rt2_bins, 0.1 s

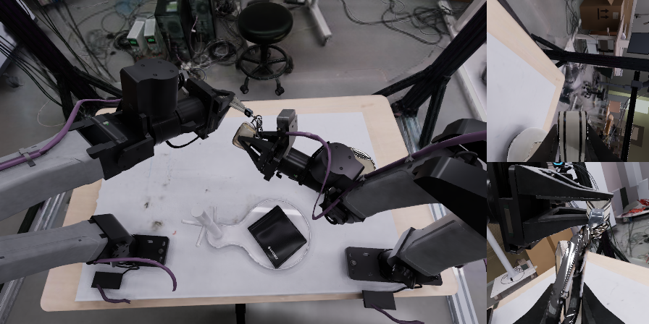R 224 31 190, 44 89 10, 85 -38 -37, 14. L 293 70 232, 69 -59 -41, 31 -26 91, 13. Camera -35 7 616, 43 5 -90, 6 -100 -3

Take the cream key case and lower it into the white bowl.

0 128 128 128 128 128 128 255 128 128 128 128 128 128 255
